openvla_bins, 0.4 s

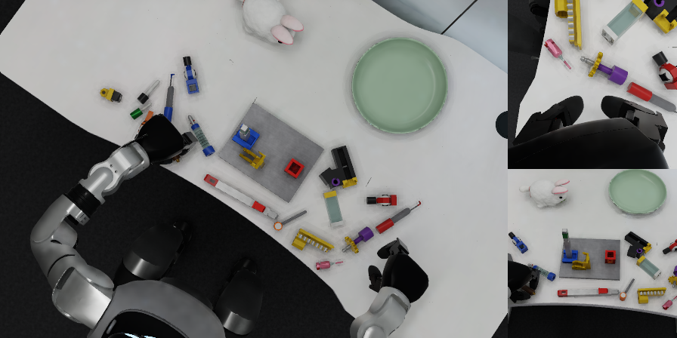R 246 184 1313, -29 -11 95, 51 -86 6, 19, tips -10 62 133, -10 90 131, -47 33 64. L -165 -32 1391, 9 22 97, 87 -49 3, 15, tips 4 70 122, 6 92 129, 44 39 55. Camera 1392, 0 -7 -100

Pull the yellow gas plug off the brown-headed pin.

128 128 128 128 128 128 49 128 128 128 128 128 128 128 128 128 128 128 129 127 128 129 81 128 126 129 128 130 129 128 128 128
